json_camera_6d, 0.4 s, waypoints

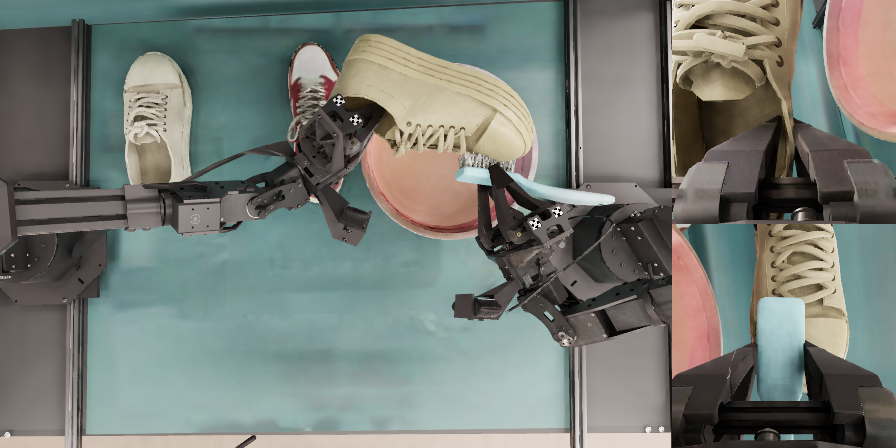R 194 -57 633, -47 -88 8, 11 -15 -98, 30. L 57 -146 653, 78 -57 28, -11 31 94, 4. Camera 854, 0 -3 -100
{"right": {"position": [0.194, -0.057, 0.633], "rotation": [-0.874, 0.456, -0.169, 0.113, -0.149, -0.982], "gripper": 0.030}, "left": {"position": [0.057, -0.146, 0.653], "rotation": [0.622, 0.762, -0.180, -0.108, 0.311, 0.944], "gripper": 0.004}}

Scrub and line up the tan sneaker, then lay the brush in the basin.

{"right": {"position": [0.196, -0.056, 0.659], "rotation": [-0.889, 0.447, -0.101, 0.078, -0.069, -0.995], "gripper": 0.000}, "left": {"position": [0.058, -0.145, 0.648], "rotation": [0.620, 0.759, -0.196, -0.088, 0.316, 0.945], "gripper": 0.000}}
